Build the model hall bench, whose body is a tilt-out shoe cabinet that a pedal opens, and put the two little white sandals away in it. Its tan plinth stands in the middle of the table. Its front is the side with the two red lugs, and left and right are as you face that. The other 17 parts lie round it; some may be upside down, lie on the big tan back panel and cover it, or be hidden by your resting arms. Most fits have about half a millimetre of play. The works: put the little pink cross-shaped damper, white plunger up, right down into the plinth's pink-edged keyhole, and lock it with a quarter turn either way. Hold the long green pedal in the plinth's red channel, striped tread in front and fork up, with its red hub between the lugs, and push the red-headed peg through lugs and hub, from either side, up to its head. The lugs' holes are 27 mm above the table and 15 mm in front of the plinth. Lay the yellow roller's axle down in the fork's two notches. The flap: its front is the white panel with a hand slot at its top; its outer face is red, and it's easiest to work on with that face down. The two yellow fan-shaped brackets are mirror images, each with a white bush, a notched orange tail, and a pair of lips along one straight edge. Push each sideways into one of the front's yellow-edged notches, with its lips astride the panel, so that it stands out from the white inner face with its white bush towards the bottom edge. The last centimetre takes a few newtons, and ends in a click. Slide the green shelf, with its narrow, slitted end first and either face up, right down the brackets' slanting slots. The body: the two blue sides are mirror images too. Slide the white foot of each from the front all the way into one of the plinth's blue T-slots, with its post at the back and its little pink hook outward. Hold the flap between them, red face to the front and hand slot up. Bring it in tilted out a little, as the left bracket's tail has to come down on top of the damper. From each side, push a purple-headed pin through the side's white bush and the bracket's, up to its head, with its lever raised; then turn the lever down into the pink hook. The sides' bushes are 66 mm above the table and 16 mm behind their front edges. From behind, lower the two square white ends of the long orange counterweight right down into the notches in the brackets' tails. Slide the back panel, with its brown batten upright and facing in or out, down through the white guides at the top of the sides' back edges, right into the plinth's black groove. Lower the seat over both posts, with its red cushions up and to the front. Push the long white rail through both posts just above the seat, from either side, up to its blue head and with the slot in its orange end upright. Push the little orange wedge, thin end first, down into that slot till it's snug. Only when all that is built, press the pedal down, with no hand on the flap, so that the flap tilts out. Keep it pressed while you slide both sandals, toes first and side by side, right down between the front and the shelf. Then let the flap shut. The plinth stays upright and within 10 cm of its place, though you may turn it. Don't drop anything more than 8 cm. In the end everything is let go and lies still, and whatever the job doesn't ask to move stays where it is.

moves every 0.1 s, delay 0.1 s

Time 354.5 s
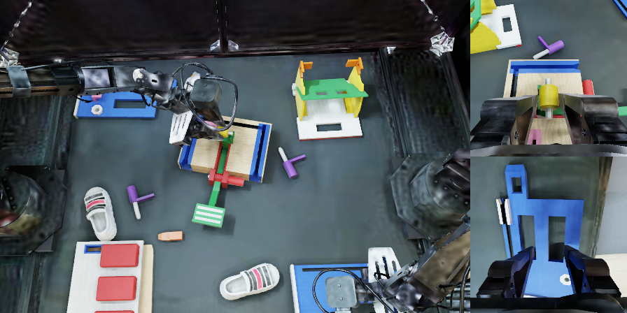C567 R561693255493599492501492400040 L492682341569571486520500598020

L504505507
L501507506
L500508504
L499509504
L499507501
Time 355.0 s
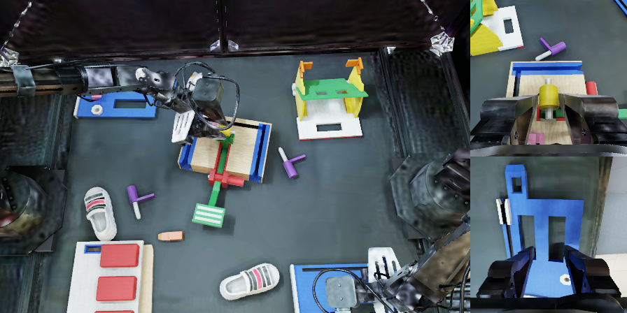C567 R561693255493599492501492400040 L493683342570570486520499598020

L499505499
L499505500
L499506499
L499505500
L499505499
